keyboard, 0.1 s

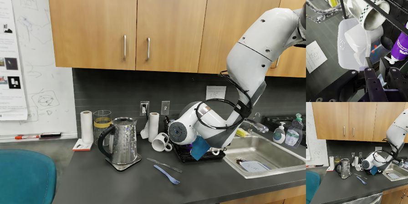R 252 357 725, 47 40 79, -60 80 -4, 18. Camera 670, 1 26 97, 100 -6 0

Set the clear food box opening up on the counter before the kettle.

> d2 f4 w5 x1
